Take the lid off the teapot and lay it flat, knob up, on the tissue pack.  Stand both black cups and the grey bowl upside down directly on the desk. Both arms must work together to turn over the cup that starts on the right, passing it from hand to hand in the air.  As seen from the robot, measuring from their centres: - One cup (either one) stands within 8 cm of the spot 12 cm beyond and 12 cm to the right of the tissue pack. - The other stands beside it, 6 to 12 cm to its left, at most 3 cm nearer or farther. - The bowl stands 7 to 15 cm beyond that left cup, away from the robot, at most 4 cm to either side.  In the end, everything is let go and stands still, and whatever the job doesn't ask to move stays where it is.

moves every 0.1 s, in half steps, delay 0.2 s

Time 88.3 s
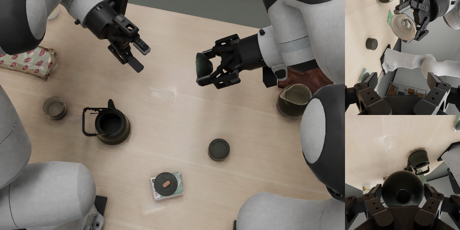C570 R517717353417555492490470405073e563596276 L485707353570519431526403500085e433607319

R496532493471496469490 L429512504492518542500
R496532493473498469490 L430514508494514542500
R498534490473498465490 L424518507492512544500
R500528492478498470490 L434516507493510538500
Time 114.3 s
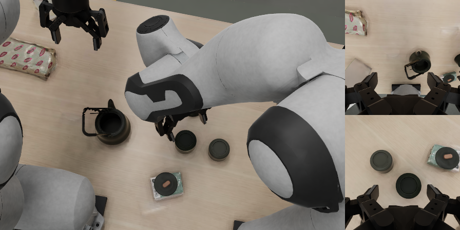C570 R513740323524590464414502449085e548598279 L447702361494594466598500482085e437592274

R573458496504512507500
R568464493504510507500
R562466492502510508500
R560464494502510508500
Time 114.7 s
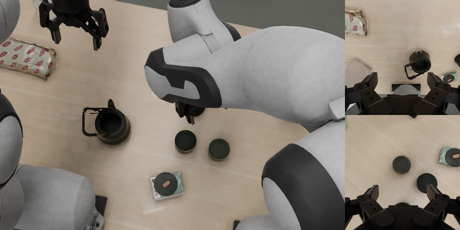C570 R525729329519592466410503456085e551594267 L447702361494594466598500482085e437592274

R558464497502510508500
R543472491502508508500
R535476489502506508500
R526480487502504508500
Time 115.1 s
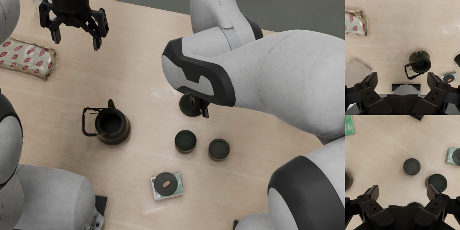C570 R534725332517593467408503461085e552593262 L447702361494594466598500482085e437592274

R524482485501504506500
R522482486499504506500
R521484484499504506500
R522484486500502508500
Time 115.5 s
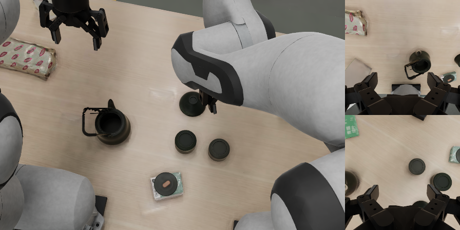C570 R537723333515593468407503464085e553593260 L447702361494594466598500482085e437592274

R520486486500502508500
R517486484500502508500
R513490483499502506500
R506492480499502506500
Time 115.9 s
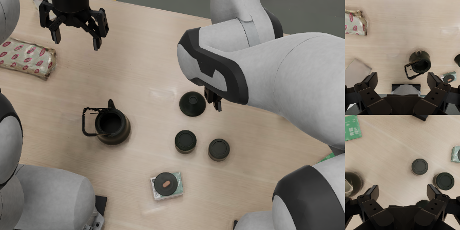C570 R540721334515594468406503465085e553592259 L447702361494594466598500482085e437592274

R504494479499500506500
R502494479499500506500
R502494479499500506500
R502494479499500506500
R502494479497500507500
R502496479497500507500
R503496483
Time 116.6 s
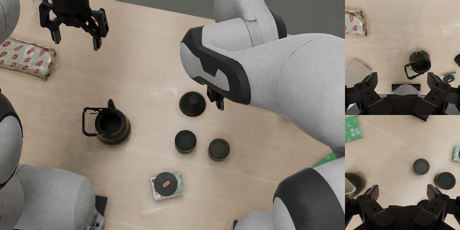C570 R541721334514594468406503466085e553592258 L447702361494594466598500482085e437592274

R501496485
R500496488
R500496488
R500496488
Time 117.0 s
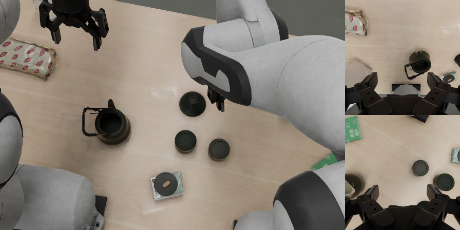C570 R541721333513594468406502466085e553592257 L447702361494594466598500482085e437592274

R500498488
R500498488
R502498489
R500498492
R500498492
R501498494
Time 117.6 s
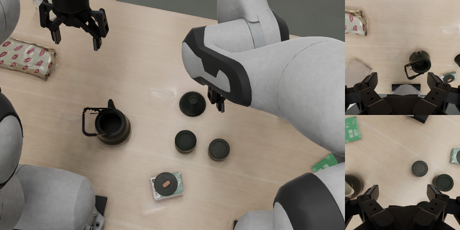C570 R541720332512594467406501466085e553592256 L447702361494594466598500482085e437592274

R499498494
R499498496
R499498496
hold
hold
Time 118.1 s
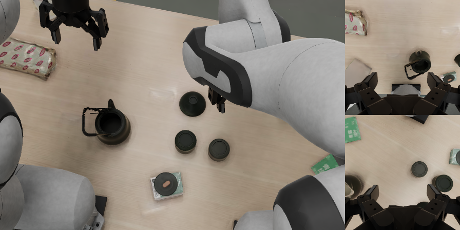C570 R542720332512594467406500466085e553592256 L447702361494594466598500482085e437592274

hold
hold
hold
hold
hold
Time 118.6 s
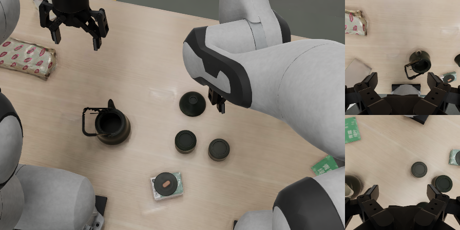C570 R542720332512594467406500466085e553592255 L447702361494594466598500482085e437592274

hold
hold
hold
hold
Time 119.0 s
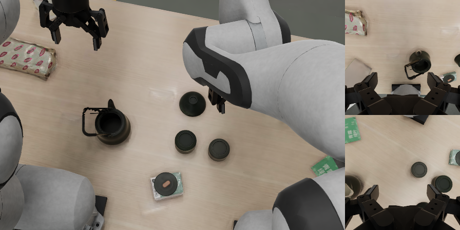C570 R542720332512594467406500466085e553592255 L447702361494594466598500482085e437592274

hold
hold
hold
hold
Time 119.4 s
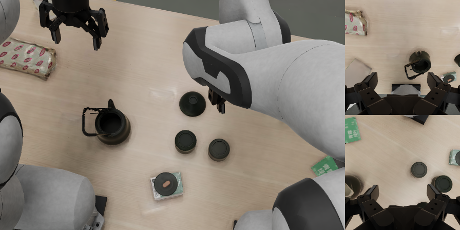C570 R542720332512594467406500466085e553592255 L447702361494594466598500482085e437592274

done
